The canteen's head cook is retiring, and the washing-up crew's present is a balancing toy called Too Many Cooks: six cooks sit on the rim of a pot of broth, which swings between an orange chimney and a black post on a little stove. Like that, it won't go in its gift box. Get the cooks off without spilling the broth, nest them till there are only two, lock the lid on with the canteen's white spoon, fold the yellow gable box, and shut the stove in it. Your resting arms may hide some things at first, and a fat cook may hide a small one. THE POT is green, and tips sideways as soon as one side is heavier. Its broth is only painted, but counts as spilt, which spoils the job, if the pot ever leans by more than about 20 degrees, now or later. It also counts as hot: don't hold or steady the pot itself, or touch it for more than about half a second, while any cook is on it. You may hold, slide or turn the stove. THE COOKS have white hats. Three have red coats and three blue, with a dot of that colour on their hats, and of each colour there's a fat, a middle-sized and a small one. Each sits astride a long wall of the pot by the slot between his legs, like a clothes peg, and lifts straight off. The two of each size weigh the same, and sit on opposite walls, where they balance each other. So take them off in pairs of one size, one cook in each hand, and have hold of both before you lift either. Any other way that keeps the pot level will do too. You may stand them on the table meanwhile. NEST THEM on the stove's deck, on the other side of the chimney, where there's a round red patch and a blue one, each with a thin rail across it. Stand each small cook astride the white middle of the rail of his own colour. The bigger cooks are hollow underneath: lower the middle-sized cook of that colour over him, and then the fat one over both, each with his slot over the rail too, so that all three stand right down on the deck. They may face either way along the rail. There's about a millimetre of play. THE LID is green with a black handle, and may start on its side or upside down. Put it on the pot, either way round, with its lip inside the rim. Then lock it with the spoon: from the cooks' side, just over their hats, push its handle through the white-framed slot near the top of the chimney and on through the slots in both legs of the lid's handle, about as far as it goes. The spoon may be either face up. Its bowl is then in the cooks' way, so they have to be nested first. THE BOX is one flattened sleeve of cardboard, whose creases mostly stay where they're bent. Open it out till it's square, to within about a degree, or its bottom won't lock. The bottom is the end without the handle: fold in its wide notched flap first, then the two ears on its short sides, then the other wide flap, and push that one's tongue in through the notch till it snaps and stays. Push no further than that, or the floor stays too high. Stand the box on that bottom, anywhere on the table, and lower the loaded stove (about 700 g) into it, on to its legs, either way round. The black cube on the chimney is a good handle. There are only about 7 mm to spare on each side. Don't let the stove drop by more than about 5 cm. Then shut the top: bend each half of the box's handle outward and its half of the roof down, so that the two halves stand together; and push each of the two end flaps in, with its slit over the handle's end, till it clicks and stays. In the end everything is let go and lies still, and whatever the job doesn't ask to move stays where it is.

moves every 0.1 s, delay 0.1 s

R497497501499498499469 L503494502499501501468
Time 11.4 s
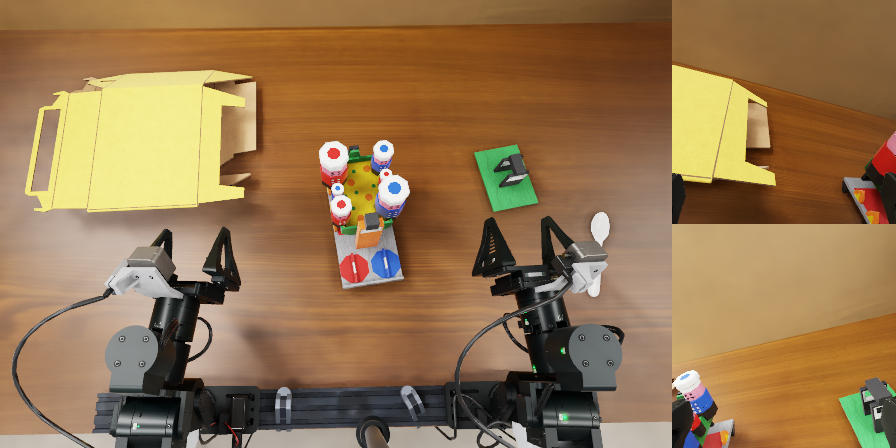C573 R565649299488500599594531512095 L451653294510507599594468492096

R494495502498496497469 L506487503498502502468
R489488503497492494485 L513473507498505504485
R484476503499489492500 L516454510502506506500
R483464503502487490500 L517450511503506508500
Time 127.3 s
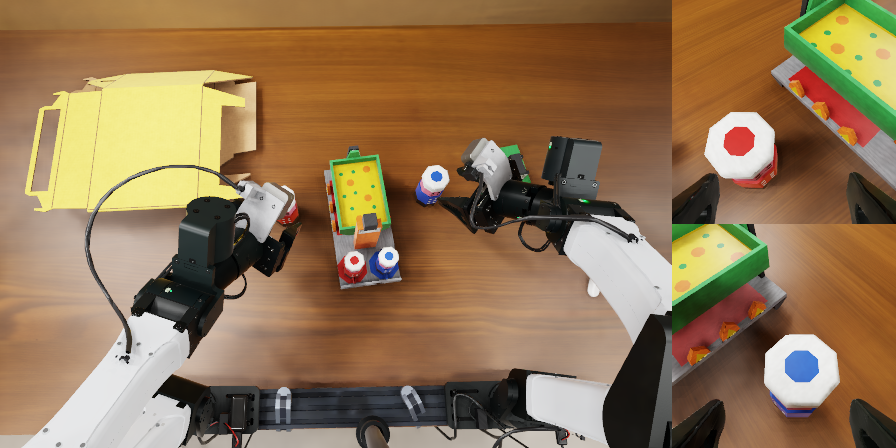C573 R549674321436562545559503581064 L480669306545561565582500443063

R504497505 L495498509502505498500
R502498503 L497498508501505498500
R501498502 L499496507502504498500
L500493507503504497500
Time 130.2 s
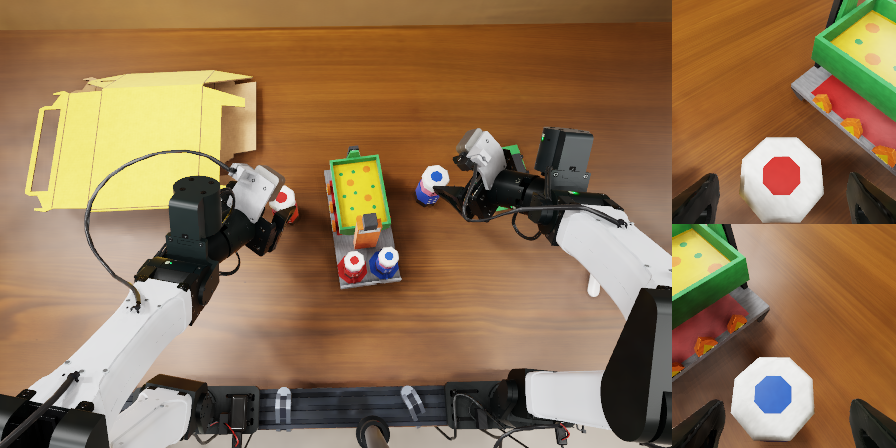C573 R547675327436560548559499581064 L478673315549559565581498441063

R493513497496501499500 L501512503497499502500
R493512498497501499500 L502510504
R493511499 L503510505
R492513499497500500500 L504512505
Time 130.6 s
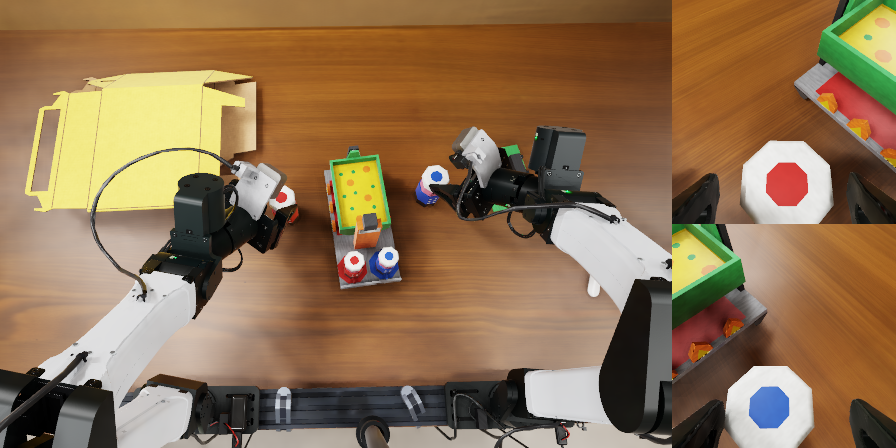C573 R546677328436560548559499580064 L478675317548559564581497442063

R493513497497500500500 L503512504
R494510497 L501510502
R494507496 L500508500
R494507495 L500506500
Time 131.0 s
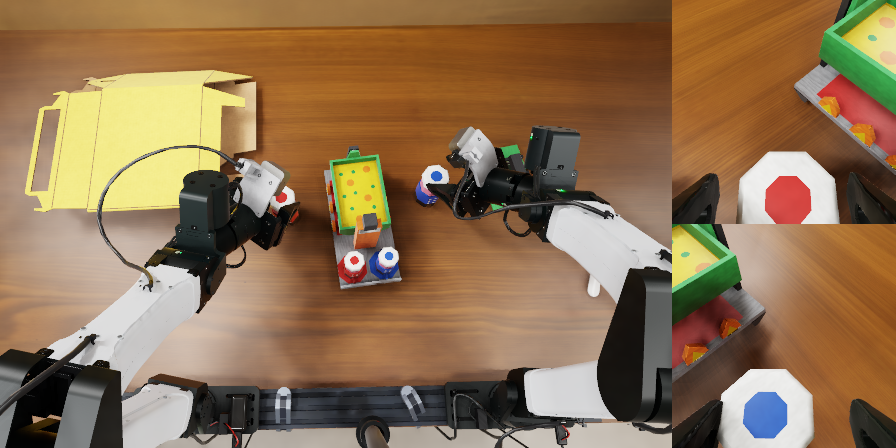C573 R545678329436560547560500580064 L479677318549559564581497441063

R494507495 L500507500
R494507495 L500507500
R496508494 L499506500
R499508495 L499504500
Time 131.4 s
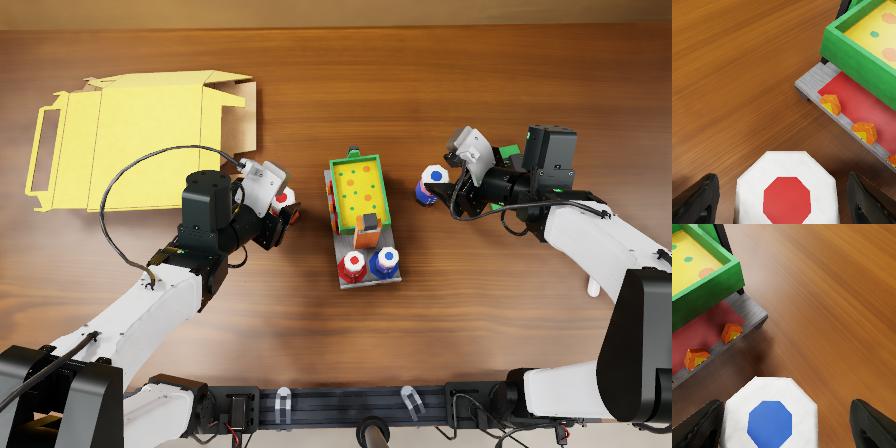C573 R544679329435560547559500581064 L479678318547561564581497442063

R500506496
R500503498
hold
hold
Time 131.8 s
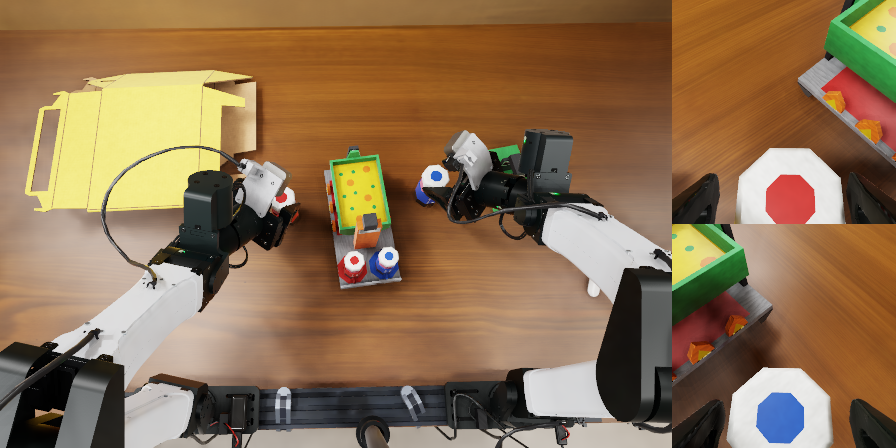C573 R544680328436561546559501580064 L479678318547561564582498443063

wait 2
R499499500
R498498500
R497498500
R497498500
R498498500
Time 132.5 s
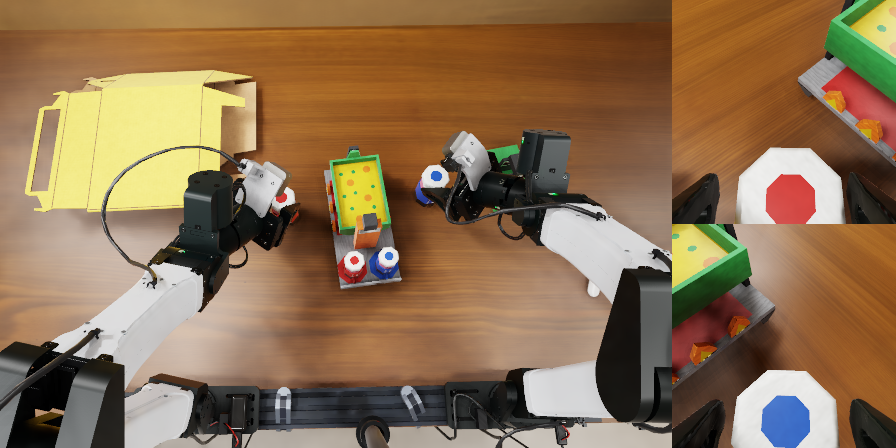C573 R543680328436561546559501581064 L479678318547561564582498443063

R499498500
R500498501
R500497501
R500497501
R500497501
R500497501
R500497501
R500497501
R500497501
R500498501
R500498501
R500498501
R500498501
R500498501
R500498501
R500498501
R500498500
R500498501
R500498500
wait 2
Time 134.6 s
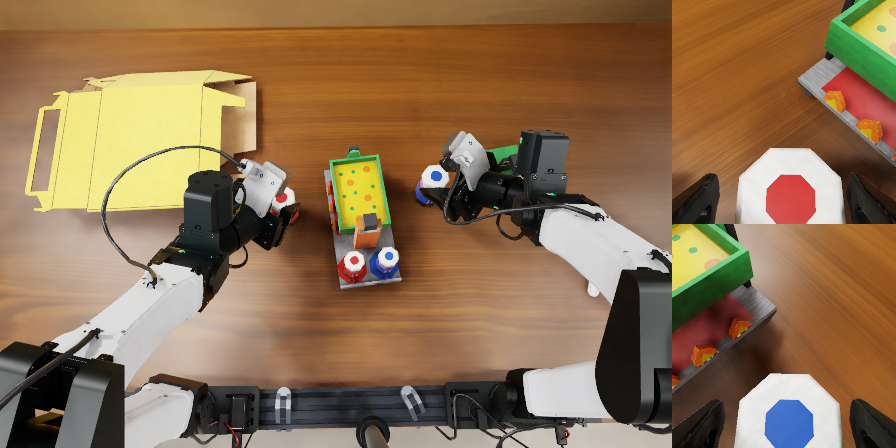C573 R543680328436561546559501580064 L479678318547561564582498443063

hold
hold
hold
R500500500500500500470
R500500500500500500470
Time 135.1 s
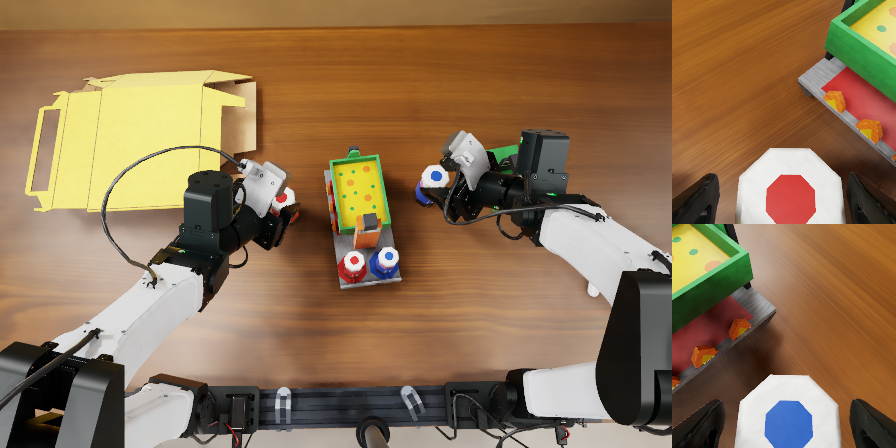C573 R543680328436561546559501580056 L479678318547561564582498443063

R500500500500500500486
R500500500500500500491
R500500500500500500491
R500500500500500500491
R500490505501500500490
R500480509503500500490
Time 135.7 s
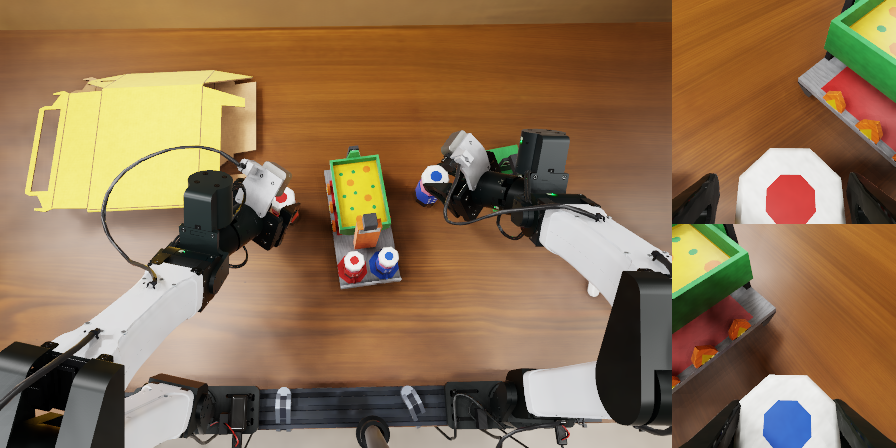C573 R543680327436561546559501580044 L479678318547561564582498443063

R499468504503500500490
R498457500504500500490
R495458487503499500490
R494465478502499501490
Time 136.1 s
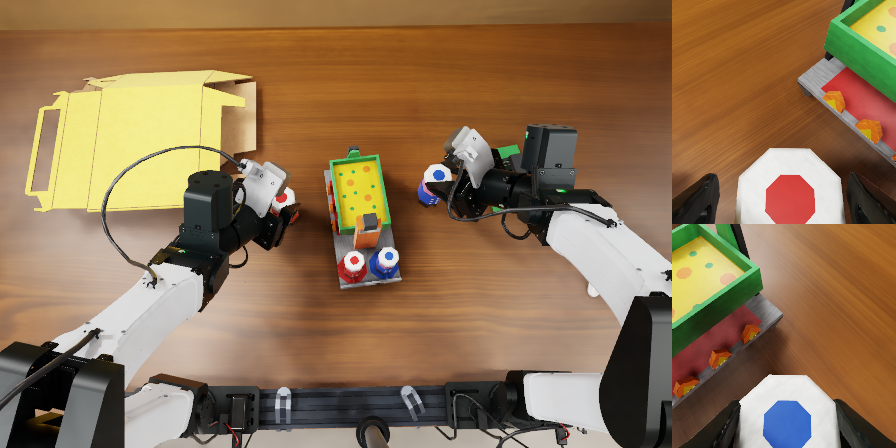C573 R543673325437563545560502580044 L479678318547561564582498442063

R494475472
R492474463
R490473453
R488461454500500501490
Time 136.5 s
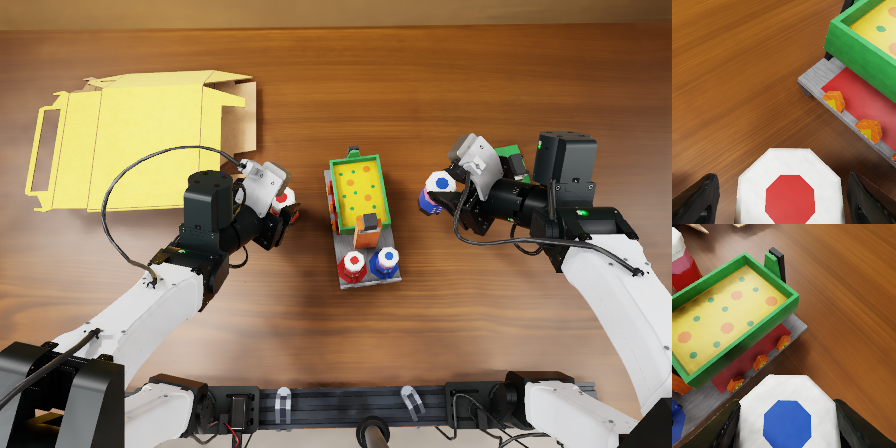C573 R540661312436562545559501581044 L479678318547561564582498442063

R487451459503500501490
R484459466
R482463474503501501490
R487473485502502501490
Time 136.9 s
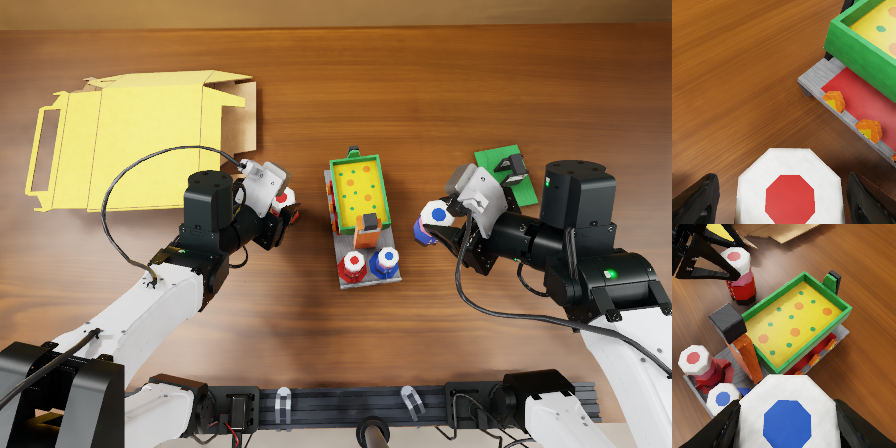C573 R535650299435561545556500583044 L479678318547561564582498442063

R483478488501503501490
R480481491501503501490
R483483494501503502490
R489492501500505501490
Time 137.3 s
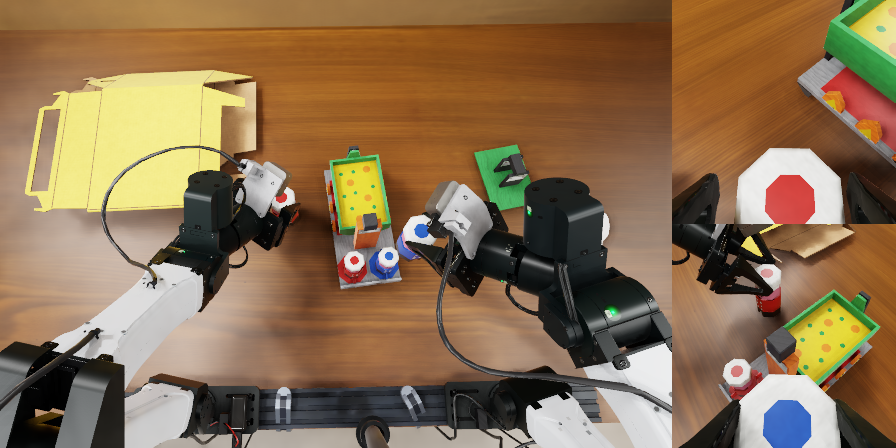C573 R528645291433560544554499584044 L479678318547561564582498442063

R492501505498505500490
R492507504497504499490
R493511504497503499490
R495515503496502498490
